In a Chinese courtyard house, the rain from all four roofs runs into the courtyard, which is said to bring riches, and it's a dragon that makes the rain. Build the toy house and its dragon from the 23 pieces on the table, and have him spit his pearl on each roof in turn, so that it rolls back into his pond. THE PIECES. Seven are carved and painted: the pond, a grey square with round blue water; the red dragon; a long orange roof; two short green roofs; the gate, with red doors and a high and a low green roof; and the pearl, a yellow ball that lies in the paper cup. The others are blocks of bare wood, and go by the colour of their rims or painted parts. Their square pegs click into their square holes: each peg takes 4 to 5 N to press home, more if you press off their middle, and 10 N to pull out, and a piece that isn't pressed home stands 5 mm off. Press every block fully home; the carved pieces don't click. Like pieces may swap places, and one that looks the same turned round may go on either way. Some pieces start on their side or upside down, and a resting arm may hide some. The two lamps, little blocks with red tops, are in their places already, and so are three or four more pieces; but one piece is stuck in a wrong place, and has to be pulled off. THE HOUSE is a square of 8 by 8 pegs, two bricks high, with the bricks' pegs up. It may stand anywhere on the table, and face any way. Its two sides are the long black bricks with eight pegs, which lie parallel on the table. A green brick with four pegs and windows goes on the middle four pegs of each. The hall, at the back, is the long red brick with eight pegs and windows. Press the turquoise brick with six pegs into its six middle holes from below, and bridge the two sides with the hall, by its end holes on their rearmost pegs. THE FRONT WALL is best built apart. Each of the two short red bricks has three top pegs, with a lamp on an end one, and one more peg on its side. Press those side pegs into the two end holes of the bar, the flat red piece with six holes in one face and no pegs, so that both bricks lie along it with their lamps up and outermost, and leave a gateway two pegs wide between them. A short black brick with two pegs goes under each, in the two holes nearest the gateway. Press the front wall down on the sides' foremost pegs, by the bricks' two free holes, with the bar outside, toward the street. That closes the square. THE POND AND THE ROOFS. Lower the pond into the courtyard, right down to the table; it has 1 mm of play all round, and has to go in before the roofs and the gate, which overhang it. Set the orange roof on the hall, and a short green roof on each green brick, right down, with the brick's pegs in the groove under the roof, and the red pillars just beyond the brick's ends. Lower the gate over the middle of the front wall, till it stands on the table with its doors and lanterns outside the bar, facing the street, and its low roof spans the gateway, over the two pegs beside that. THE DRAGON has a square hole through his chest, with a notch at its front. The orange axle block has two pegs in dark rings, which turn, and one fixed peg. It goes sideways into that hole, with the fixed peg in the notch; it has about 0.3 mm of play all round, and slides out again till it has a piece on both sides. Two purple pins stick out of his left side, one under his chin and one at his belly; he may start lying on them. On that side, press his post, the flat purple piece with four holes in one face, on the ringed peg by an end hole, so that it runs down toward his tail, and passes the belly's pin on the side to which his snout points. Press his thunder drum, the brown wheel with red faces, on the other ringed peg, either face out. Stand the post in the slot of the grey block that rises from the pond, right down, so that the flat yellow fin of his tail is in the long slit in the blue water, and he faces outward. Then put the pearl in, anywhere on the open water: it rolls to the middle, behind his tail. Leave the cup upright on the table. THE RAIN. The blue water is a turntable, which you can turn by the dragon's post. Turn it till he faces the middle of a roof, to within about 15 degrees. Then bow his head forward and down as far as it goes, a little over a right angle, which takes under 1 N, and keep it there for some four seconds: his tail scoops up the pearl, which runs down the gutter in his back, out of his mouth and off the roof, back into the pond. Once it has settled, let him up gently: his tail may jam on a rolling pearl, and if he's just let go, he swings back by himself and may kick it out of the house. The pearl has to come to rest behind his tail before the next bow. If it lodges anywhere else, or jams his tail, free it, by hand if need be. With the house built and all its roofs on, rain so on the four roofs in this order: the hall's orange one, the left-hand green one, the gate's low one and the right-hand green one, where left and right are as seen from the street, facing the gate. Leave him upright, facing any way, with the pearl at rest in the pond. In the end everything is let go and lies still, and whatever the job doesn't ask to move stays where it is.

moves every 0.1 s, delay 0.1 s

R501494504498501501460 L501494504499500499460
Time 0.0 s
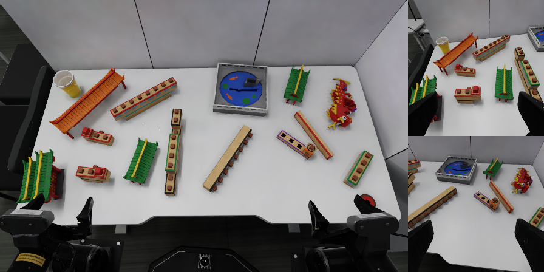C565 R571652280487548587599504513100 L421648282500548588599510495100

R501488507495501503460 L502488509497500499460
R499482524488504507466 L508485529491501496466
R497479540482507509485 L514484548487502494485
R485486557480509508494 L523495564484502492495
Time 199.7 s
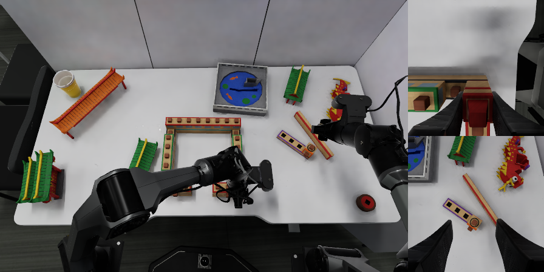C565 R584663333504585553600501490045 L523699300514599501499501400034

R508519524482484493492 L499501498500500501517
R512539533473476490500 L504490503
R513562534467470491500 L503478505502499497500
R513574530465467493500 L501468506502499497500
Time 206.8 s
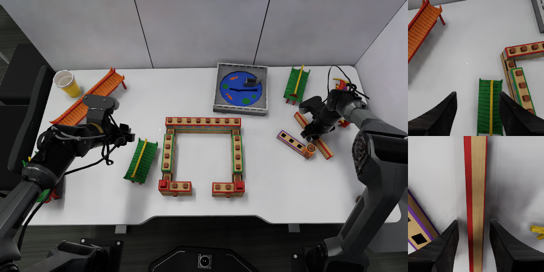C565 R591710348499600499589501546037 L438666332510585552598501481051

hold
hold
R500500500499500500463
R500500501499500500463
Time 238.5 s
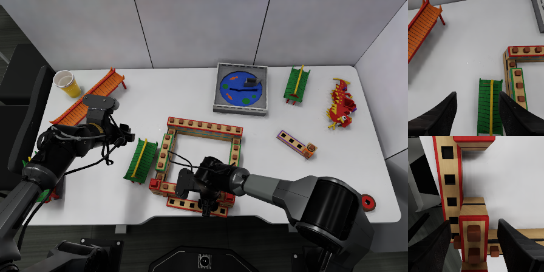C565 R501700294501600499517501599056 L438666332510585552598501481051

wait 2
R500501501500500500494
R500501500500500500494
R500500500500500500488
R500500500500500500488
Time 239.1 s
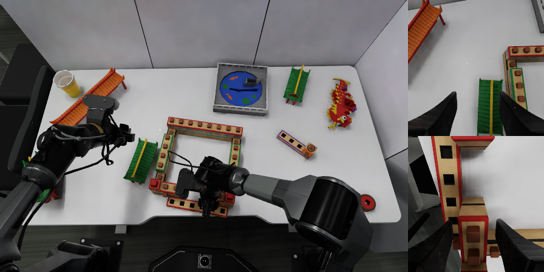C565 R501700294501600499517501598047 L438666332510585552598501481051

R500500500500500500488
R500500500500500500488
R500500500500500500488
R500500500500500500488
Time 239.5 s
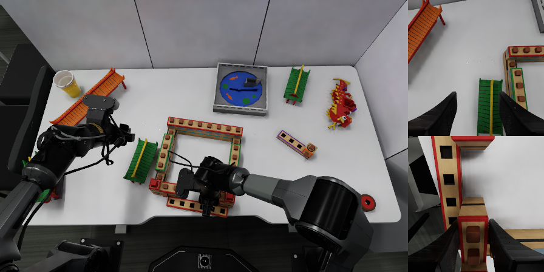C565 R501700294501600499517501598031 L438666332510585552598501481051

R500500500500500500488
R500500500500500500494
R500500500500500500494
R500500500500500500494
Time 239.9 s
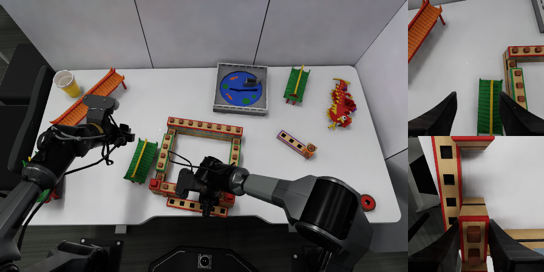C565 R501700294501600499517501598031 L438666332510585552598501481051

R500500500500500500504
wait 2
R501500503
R503500506
R505500509
R507500511
R509500513500499500500
R511500514
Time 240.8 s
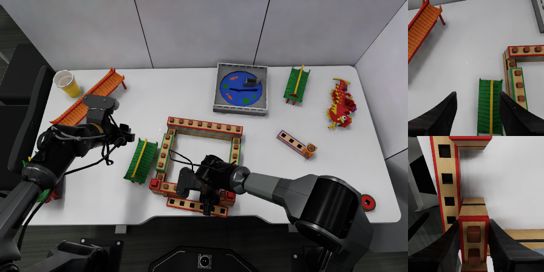C565 R502700295500600498516502599031 L438666332510585552598501481051

R513500515501499499500
R514500515
R516500513501499499500
R517500513
